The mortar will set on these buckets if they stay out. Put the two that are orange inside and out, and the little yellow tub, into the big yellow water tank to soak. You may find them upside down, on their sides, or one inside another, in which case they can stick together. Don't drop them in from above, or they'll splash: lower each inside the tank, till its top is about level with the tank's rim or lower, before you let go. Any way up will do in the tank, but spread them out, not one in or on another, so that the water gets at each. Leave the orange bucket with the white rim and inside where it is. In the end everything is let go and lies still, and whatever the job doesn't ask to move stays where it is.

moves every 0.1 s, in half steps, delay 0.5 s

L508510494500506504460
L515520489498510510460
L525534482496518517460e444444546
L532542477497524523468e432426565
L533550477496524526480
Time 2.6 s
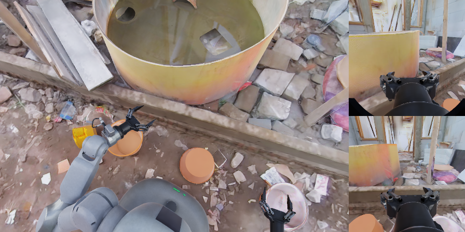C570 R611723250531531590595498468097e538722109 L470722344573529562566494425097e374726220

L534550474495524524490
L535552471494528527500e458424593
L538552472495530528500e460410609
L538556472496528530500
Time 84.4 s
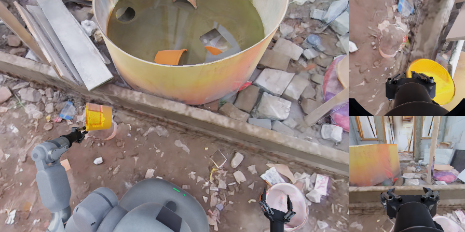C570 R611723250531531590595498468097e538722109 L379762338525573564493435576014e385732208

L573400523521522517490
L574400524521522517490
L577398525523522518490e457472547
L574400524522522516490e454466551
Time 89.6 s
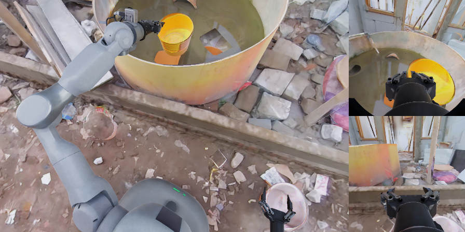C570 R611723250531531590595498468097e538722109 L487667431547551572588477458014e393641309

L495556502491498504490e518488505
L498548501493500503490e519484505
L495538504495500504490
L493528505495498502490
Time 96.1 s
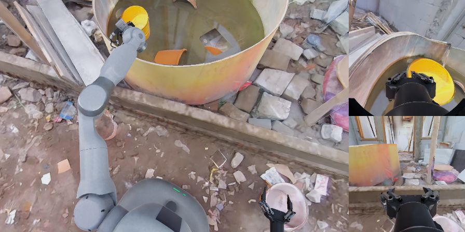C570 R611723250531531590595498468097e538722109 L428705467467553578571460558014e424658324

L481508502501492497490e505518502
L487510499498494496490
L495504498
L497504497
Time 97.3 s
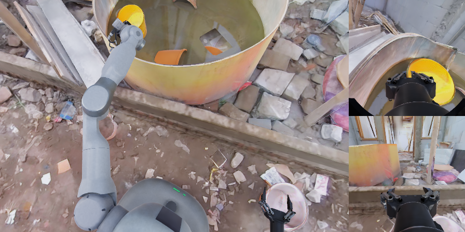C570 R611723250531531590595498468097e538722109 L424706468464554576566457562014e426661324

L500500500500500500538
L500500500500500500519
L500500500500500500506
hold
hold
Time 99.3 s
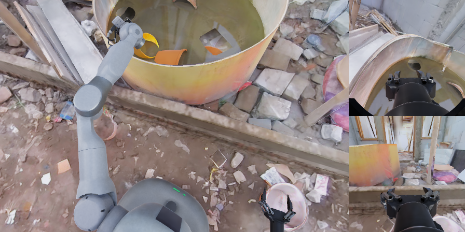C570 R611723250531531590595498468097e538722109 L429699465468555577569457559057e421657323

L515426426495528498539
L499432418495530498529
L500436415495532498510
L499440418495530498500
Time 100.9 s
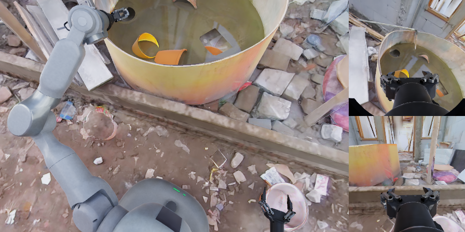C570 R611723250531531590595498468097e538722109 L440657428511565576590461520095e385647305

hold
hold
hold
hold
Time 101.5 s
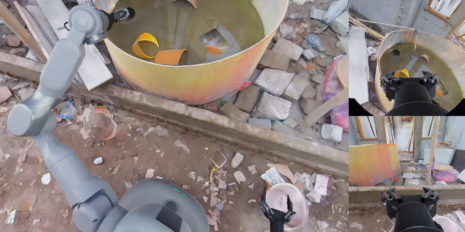C570 R611723250531531590595498468097e538722109 L440657428512565575590461520095e385647305

done
